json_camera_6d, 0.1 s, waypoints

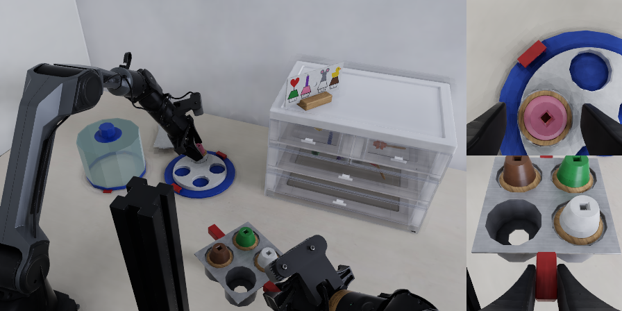R 63 204 573, -47 14 87, 79 -38 49, 15. L -93 -19 1001, 52 63 58, 10 63 -77, 56. Camera 657, 0 -78 -62
{"right": {"position": [0.063, 0.204, 0.573], "rotation": [-0.395, -0.916, -0.067, 0.788, -0.375, 0.487], "gripper": 0.015}, "left": {"position": [-0.093, -0.019, 1.001], "rotation": [0.847, -0.461, -0.265, 0.100, 0.628, -0.772], "gripper": 0.056}}

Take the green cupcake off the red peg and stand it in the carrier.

{"right": {"position": [0.062, 0.204, 0.574], "rotation": [-0.393, -0.917, -0.066, 0.795, -0.375, 0.478], "gripper": 0.000}, "left": {"position": [-0.111, -0.036, 0.944], "rotation": [0.853, -0.451, -0.262, 0.089, 0.621, -0.779], "gripper": 0.058}}
